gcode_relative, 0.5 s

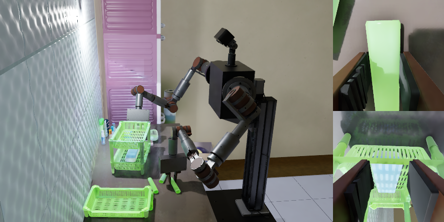R 511 -132 123, 10 50 -86, -99 16 -2, 31. L 334 305 20, 1 0 -100, -99 -16 -1, 23. Camera 528 1773 958, -10 -93 -34, -99 11 0

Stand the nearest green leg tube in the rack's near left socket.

T1 G91 G1 X-8.2 Y-4.0 Z101.0 A-21.0 B-16.8 C31.4 S39.7
T2 G91 G1 X0.0 Y0.0 Z0.0 A0.1 B0.0 C-0.2 S19.2
